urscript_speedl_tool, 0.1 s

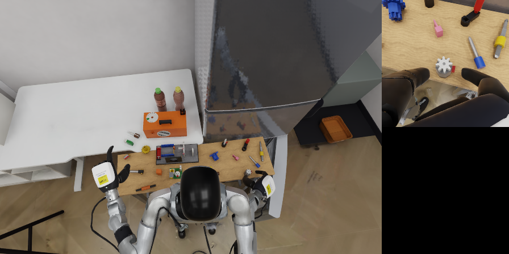R 309 1061 274, -26 69 68, 93 -2 37, 49, tips -18 90 192, -20 153 199, -18 101 111, -38 101 107, -57 105 101. L -336 899 313, 19 51 84, -49 -69 53, 103, tips 10 63 199, 8 184 199, 12 102 112, 31 108 109, 50 113 101. Camera 1120, -1 89 46, 100 1 0

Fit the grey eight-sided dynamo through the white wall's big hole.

speedl(in_tool([-0.006, -0.012, 0.029, 0.01, 0.01, 0.09]), a=5) # right
rq_move(138) # right
set_thumb([0.000, 0.000, 0.000]) # right
set_index([0.000, 0.000, 0.000]) # right
set_middle([0.000, 0.000, 0.000]) # right
set_ring([0.000, 0.000, 0.000]) # right
set_little([0.000, 0.000, 0.000]) # right
speedl(in_tool([0.000, 0.000, 0.000, 0.00, 0.00, 0.00]), a=5) # left
rq_move(0) # left
set_thumb([0.000, 0.000, 0.000]) # left
set_index([0.000, 0.000, 0.000]) # left
set_middle([0.000, 0.000, 0.000]) # left
set_ring([0.000, 0.000, 0.000]) # left
set_little([0.000, 0.000, 0.000]) # left
